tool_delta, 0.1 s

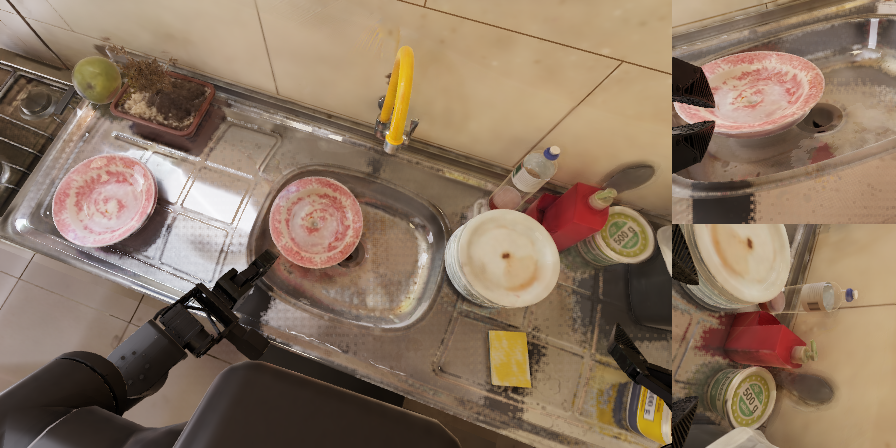R 504 625 41, -3 58 82, 100 -2 5, 95. L -141 801 179, 46 61 64, -49 78 -39, 13. Camera 822, 0 95 31, 100 0 0

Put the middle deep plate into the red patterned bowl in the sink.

L491503492501498498501
